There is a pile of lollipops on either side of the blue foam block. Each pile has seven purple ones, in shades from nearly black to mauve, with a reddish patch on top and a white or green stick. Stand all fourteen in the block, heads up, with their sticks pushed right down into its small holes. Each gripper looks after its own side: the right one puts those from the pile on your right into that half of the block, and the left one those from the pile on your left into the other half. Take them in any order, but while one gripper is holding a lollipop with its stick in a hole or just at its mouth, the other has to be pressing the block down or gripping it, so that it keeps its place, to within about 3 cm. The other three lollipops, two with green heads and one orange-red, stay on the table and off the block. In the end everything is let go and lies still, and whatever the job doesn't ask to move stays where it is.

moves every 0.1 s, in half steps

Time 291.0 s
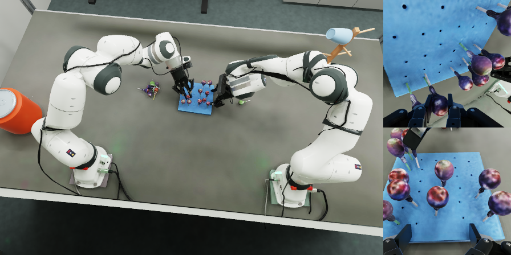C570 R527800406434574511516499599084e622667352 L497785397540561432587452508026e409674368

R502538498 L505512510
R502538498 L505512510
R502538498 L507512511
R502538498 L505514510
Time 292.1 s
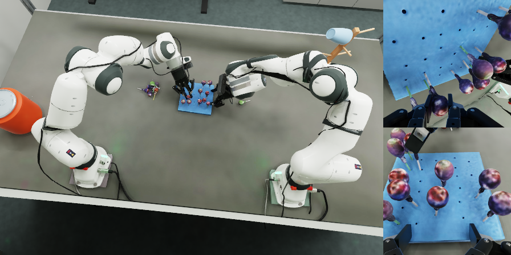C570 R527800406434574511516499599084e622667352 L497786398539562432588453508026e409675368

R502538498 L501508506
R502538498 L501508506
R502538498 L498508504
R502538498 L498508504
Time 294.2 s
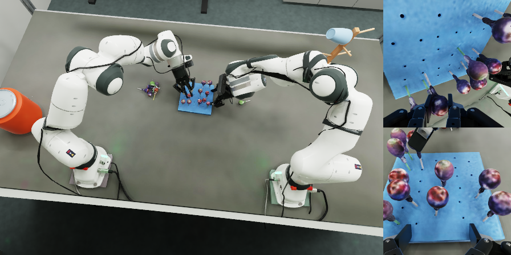C570 R527800406434574511516499599084e622667352 L498785399538562432589454508026e410676368

R502538498 L495502494
R502538498 L496502496
R502538498 L496502496
R502538498 L496502498
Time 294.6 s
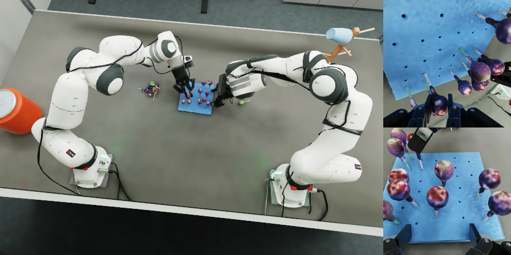C570 R527800406434574511516499599084e622667352 L498786399538562432589454508026e410676368

R502538498 L496504498
R502538498 L496504498
R502538498 L498504498
R502538498
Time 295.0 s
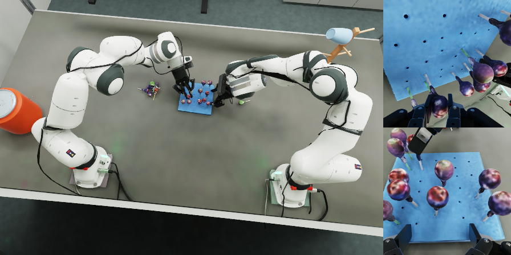C570 R527800406434574511516499599084e622667352 L497787399538562431589455508026e410676369

R502538498 L498502500
R502538498 L498504500
R502538498
R502538498
R502538498
R502538498
R502538498
R502538498
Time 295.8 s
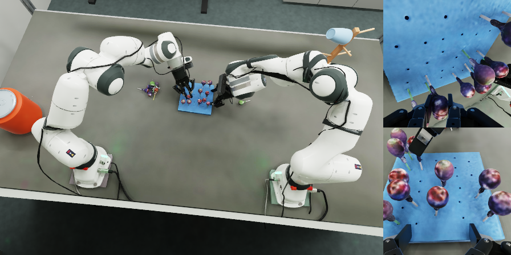C570 R527800406434574511516499599084e622667352 L497788399538562432589455508026e410677369

R502538498
R502538498
R502538498
R502538498 L500504498
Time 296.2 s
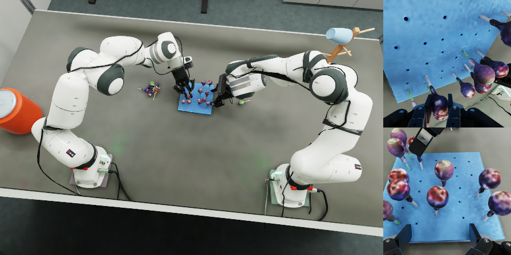C570 R527800406434574511516499599084e622667352 L497788399538562432589454507026e410677369

R502538498 L500508498
R502538498 L500512498
R502538498 L500514498
R502538498 L500516498
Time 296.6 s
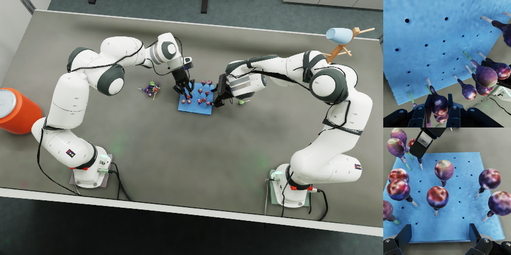C570 R527800406434574511516499599084e622667352 L497789399538563432589454507026e411677369

R502538498 L500516498
R502538498 L500512498
R504538496 L500508498
R504538498 L500508498
R502538498 L500508498
R504538498 L500508498
R504538498 L500508498
R502538496 L500508498
R504538496 L500508498
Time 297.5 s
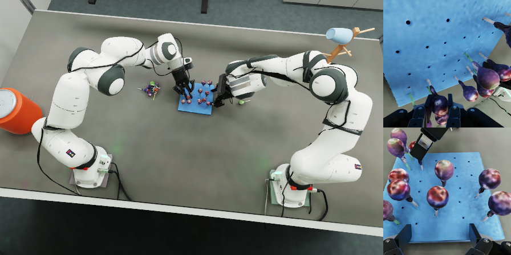C570 R527800406434574511516499599084e622667352 L497790399538563432589454507026e411677369

R504538498 L500506498498500500514
R504538496 L500502498498500500508
R504538496 L493486513498500500508
R504538498 L486468525
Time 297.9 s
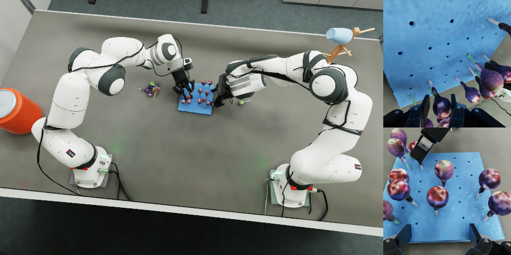C570 R527800406434574511516499599084e622667352 L496791399538563432589455507034e411677369

R502538496 L470438541508498501500
R504538498 L455410552514498505500
R504538498 L429392539533496513500
R502538496 L409384519548492522500
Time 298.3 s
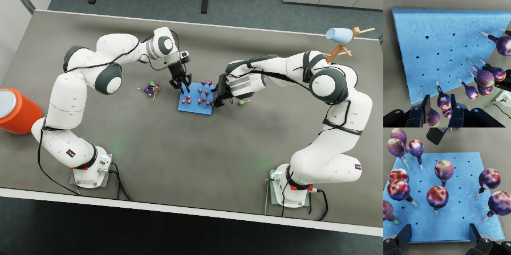C570 R527800406434574511516499599084e622667352 L491785408537571439590456503034e408672366

R504538498 L393386492563486530500
R504538498 L385386469569482534500
R502538498 L375396453575478533506
R502538496 L369410450577476531505
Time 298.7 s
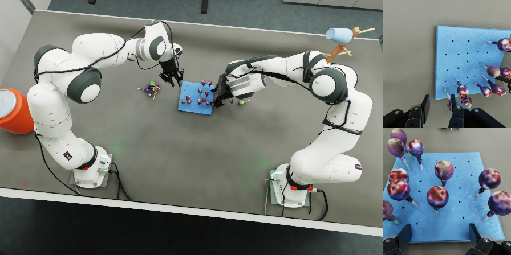C570 R527800406434574511516499599084e622667352 L477773411525593473596473495037e398651347

R504538496 L365446450579476527505
R504538498 L367476454577476525500
R504538498 L386506458566480518500
R504538496 L404522463555482511500
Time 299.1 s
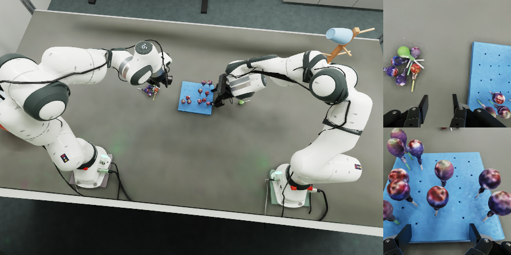C570 R527800406434574511516499599084e622667352 L459772408510598514599490496039e384640331

R502538496 L425526473545484506500
R502538496 L440524481539486504500
R504538498 L447518491534486503500
R504538498 L450512499534486503500
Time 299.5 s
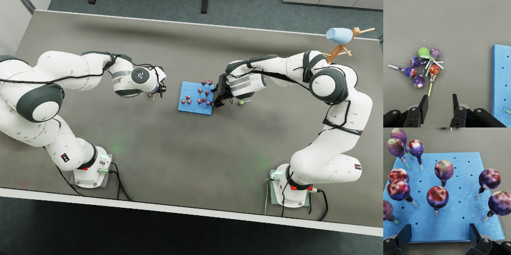C570 R527800406434574511516499599084e622667352 L449779404504594535600496498039e381639329

R504538496 L450512503536486503500
R504538498 L450516505538484502500
R504538498 L447526509543484504500
R502538496 L441536516547482506500
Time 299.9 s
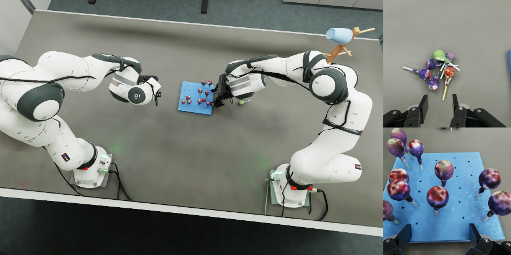C570 R527800406434574511516499599084e622667352 L441784403500586552600499501039e382639330

R504538498 L456544526539484504500
R504538496 L475546534530488501500
R504538498 L495528535518492500500
R504538496 L507510535514494497500
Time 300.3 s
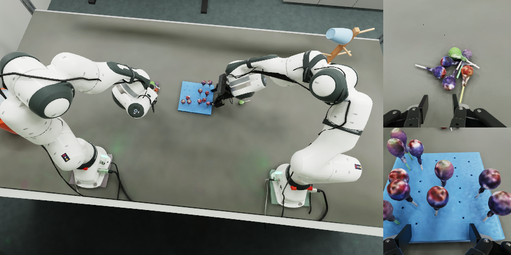C570 R527800406434574511516499599084e622667352 L434793402495580560600503505039e387641333

R502538496 L517492537512494497500
R504538496 L519480534514494495500
R504538496 L517478533514494495500
R504538498 L515478529512494495500
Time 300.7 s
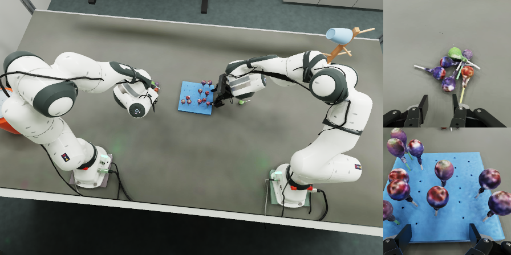C570 R527800406434574511516499599084e622667352 L434793404495580560600503505039e388642334

R504538498 L515480527512494495500
R504538496 L515480527512496495500
R502538496 L515480527512494495500
R504538496 L515480527512494495500
R504538496 L515480527512494495500
R504538498 L515480527512494495500
R504538498 L515480527512494495500
R504538496 L516482523510496495500
R504538498 L511488515506498495500
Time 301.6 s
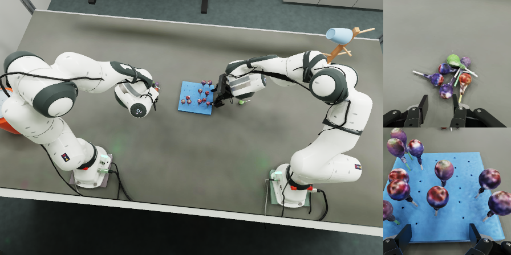C570 R527800406434574511516499599084e622667352 L436791406495577563600501507039e389642334

R504538498 L507494507
R504538498 L500498504
R504538498
R504538498
R504538498 L499512510502498500500
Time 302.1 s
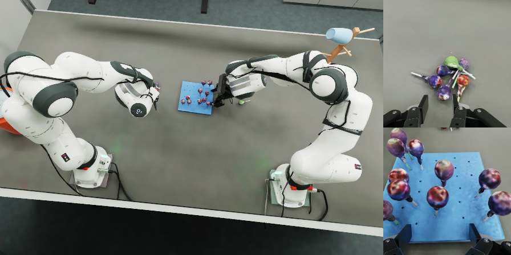C570 R527800406434574511516499599084e622667352 L436791407495577564600500508039e389642334

R504538498 L502526518502494500500
R504538496 L500538524500494500500
R504538496 L500548526
R504538496 L500542522
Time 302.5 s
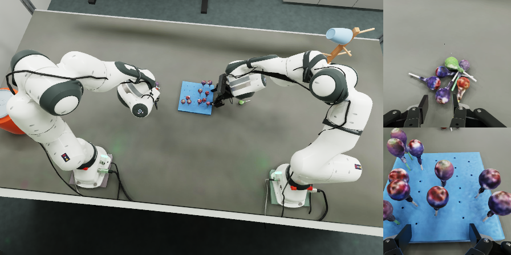C570 R527800406434574511516499599084e622667352 L437794409494576565600500509039e392644337

R504538496 L498540522
R504538498 L496532520
R504538498 L496526518
R504538498 L494524519
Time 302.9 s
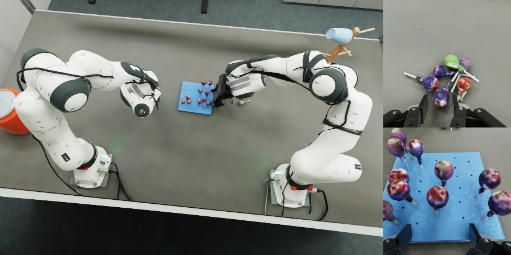C570 R527800406434574511516499599084e622667352 L437799411494576564600500510039e396646340

R502538498 L494522517
R504538498 L493520515
R504538496 L493520513
R504538496 L493520513
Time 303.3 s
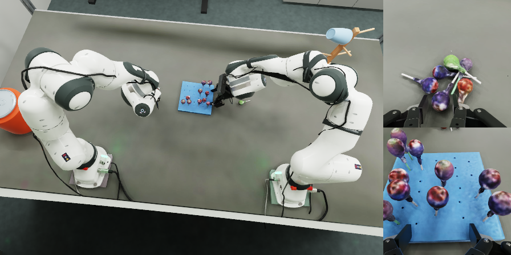C570 R527800406434574511516499599084e622667352 L437801413494576565600500510039e398648342

R504538498 L495516511
R504538498 L495512509
R504538498 L495508507
R504538496 L494506505
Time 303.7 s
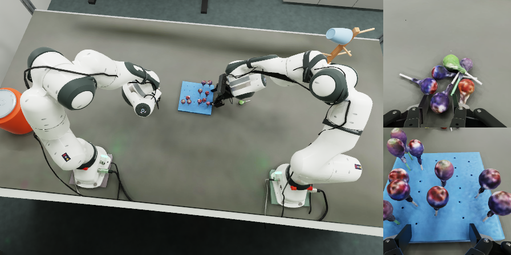C570 R527800406434574511516499599084e622667352 L437802413494576565600500510039e399649343

R504538498 L492506503
R504538498 L494506503
R504538498 L496506500
R504538498 L498504498
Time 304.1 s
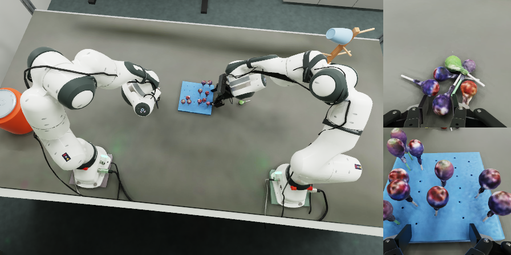C570 R527800406434574511516499599084e622667352 L436802414493576565599500510039e398649343

R504538496 L500504498
R504538496 L500504498
R504538498 L500504498498500500461
R504538498 L500504498498500500461
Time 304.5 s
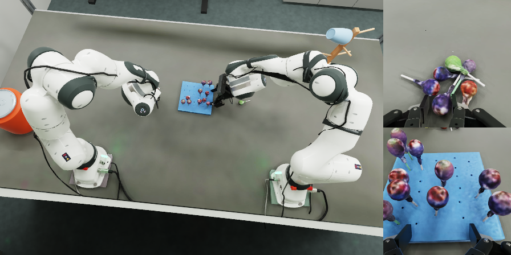C570 R527800406434574511516499599084e622667352 L436802414493576565599500510032e398649343

R504538496 L500504498498500500463
R504538496 L500504498498500500472
R504538496 L500504498498500500472
R504538498 L500504498498500500472
R504538498 L500504498
R504538498 L500504498
R504538496 L500504498
R504538496 L500504498
R504538498 L500504498
R504538496 L500504498
R504538496 L500504498
R504538496 L500504498
R504538496 L500504498
R504538498 L500504498
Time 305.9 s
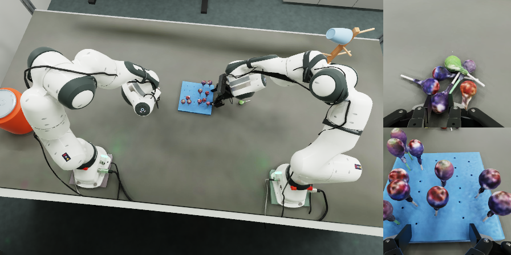C570 R527800406434574511516499599084e622667352 L436802414493576564599500510027e398649343

R504538496 L500504498
R504538498 L498504498
R504538496 L491500487
R504538496 L482496476
R504538498 L472492462
R504538496 L463488449
R504538496 L454474438
R504538496 L447462429
R504538498 L450434434
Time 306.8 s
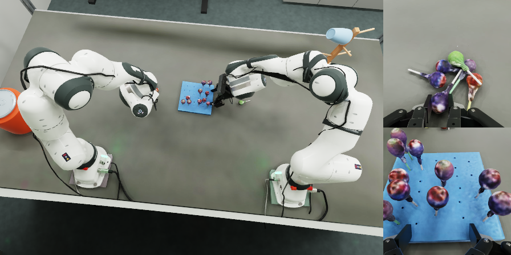C570 R527800406434574511516499599084e622667352 L433802409493578563599501510027e396647341

R504538496 L459408444
R504538496 L472410462
R504538496 L482420476506500497490
R504538496 L484442481506500499490
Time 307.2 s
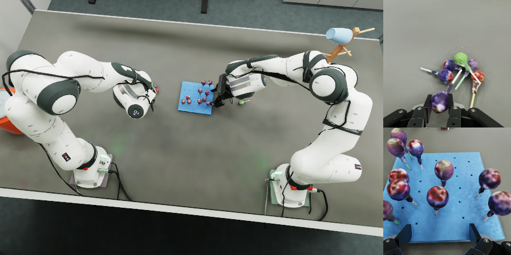C570 R527800406434574511516499599084e622667352 L431795405493578562599500511027e389643336

R504538496 L482460484
R504538498 L483470488
R504538496 L485474489
R504538498 L485472489
R504538496 L485472489
R504538498 L485472489
R504538498 L485472489
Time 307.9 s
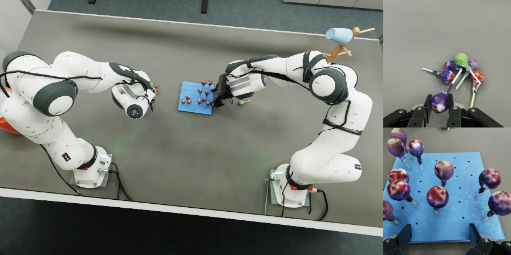C570 R527800406434574511516499599084e622667352 L430794405493578562599500511027e388642335

R504538498 L485472489
R504538496 L489470493
R504538496 L494470499506500499490
R504538496 L498472504508500499490
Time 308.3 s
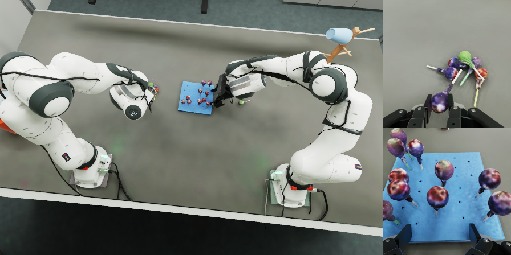C570 R527800406434574511516499599084e622667352 L428793403493578562599501511027e386641333

R504538498 L501478506506500499490
R504538496 L501482508
R504538498 L503486508
R504538496 L503486508
R504538496 L503486508
R504538496 L503486508
R504538498 L503486508
R504538498 L503486508
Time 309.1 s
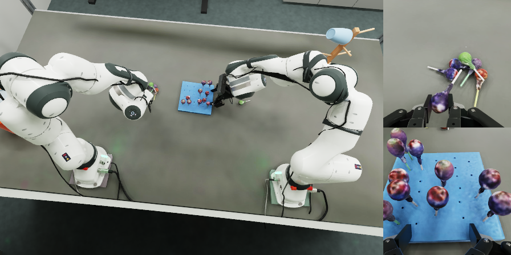C570 R527800406434574511516499599084e622667352 L428792403493578562599501511027e385640332

R504538496 L505486508
R504538496 L505488506
R504538498 L502492502
R504538496
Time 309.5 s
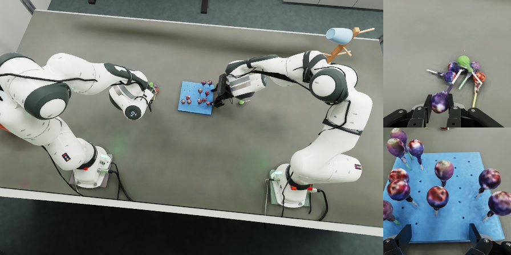C570 R527800406434574511516499599084e622667352 L429791404493577564599500511027e384640332

R504538496
R504538496
R504538498
R504538496 L531488505482488484490
R504538496 L559476511465474467490
R504538498 L580468517456470460490
